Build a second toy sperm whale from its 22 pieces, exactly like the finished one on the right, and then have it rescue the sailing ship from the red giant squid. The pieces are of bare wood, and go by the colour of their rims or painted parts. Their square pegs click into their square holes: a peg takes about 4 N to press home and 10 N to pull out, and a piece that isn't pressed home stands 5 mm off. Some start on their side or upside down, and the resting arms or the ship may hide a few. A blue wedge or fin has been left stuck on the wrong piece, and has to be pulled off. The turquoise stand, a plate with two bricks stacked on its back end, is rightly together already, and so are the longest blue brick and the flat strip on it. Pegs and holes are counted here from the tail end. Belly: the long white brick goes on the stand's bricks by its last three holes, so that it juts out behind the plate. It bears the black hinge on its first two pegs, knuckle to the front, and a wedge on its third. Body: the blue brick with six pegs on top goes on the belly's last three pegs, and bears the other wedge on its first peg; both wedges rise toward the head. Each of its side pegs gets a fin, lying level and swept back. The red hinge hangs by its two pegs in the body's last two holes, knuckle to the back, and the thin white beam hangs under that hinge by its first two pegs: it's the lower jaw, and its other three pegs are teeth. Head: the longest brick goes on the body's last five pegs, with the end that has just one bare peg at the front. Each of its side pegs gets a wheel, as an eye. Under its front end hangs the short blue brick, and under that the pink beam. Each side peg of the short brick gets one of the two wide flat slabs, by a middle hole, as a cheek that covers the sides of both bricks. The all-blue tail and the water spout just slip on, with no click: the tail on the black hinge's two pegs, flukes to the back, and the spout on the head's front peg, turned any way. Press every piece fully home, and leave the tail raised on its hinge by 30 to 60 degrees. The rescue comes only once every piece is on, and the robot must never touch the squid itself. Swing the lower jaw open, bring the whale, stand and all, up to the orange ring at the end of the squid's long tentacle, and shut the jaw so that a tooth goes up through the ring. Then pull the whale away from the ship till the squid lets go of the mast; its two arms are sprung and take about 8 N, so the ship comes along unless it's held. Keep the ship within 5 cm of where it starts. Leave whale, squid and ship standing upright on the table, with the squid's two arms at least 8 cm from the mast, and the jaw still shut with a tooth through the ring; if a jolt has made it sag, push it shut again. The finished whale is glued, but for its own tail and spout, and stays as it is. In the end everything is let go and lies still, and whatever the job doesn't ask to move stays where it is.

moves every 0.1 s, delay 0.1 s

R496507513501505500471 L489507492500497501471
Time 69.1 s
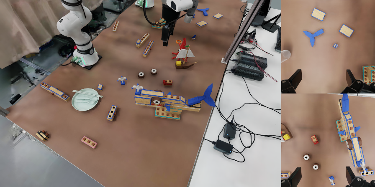C555 R530618408504600499462501407088e425565469 L643605659501600504457504410088e538559709

R493514526501510501471 L478514484499494502471
R489519538502514501472 L468519477499491503472
R489514535501512500489 L472515480498493502487
R485512538501512499500 L468514480498492501500
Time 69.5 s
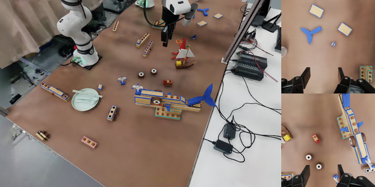C555 R529624415501600501454501411059e423564471 L638611654497600505462504407059e537559709

R482512539501514499500 L465514480498491501500
R480515544502516499500 L460516478497489501500
R483511536502513499500 L467512483498492501500
R483513538502513499500 L466513483498492501500
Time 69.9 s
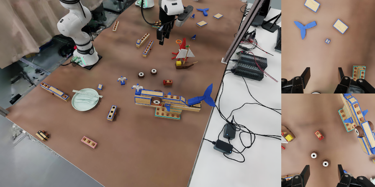C555 R526629425500600501442501418060e417560476 L629616647495600504471502404059e533558709

R483514540502515498500 L465514482497491501500
R483517545502517498500 L462517478497489502500
R485512537502513498500 L469513483497491501500
R484512539502513498500 L467514483498491501500
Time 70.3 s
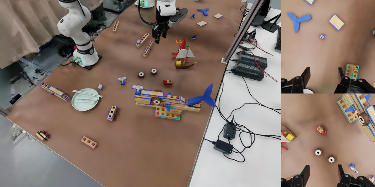C555 R523634434500600502433502426060e413558479 L621621641493600502478501402059e530557710

R484513540503514498500 L466514481497491501500
R483516545503517498500 L461517478497489502500
R485512536502513498500 L468512483498492501500
R485512538502514498500 L467513483498492501500
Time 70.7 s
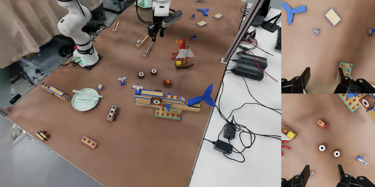C555 R519640445500600504423502436060e407557483 L612627634490600501487499401059e527556710

R484512539502515498500 L466514482498491501500
R483515544503517498500 L462516478497489502500
R486511535502513498500 L469512484497491501500
R485511537502513498500 L468513484498491501500
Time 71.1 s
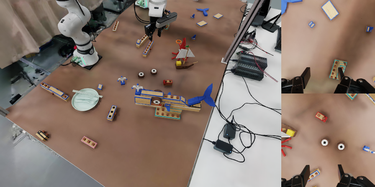C555 R516645455500600506416503446060e403556486 L604632628488599499495498400059e525556710

R485512538502515498500 L467513483497490501500
R484515543503517498500 L462516479497489502500
R486510535502513498500 L469511484498492501500
R485511536502514498500 L468512484498492501500
